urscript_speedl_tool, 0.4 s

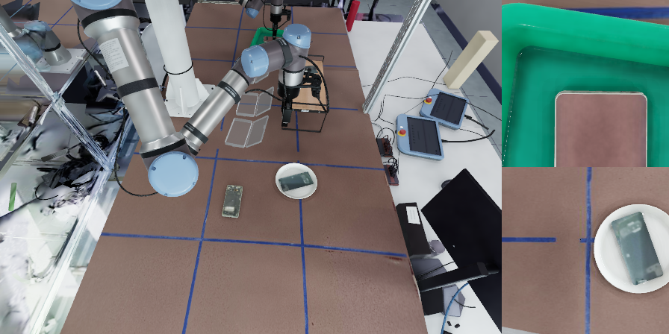R 129 679 683, 0 100 0, -7 0 -100, 88. L 171 965 1757, 0 100 0, -9 0 -100, 42. Camera 991, 1 83 56, 100 -1 0

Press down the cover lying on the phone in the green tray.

speedl(in_tool([0.000, 0.000, 0.000, 0.00, 0.00, 0.00]), a=5) # right
rq_move(0) # right
speedl(in_tool([-0.002, 0.001, -0.007, 0.00, 0.00, 0.00]), a=5) # left
rq_move(127) # left
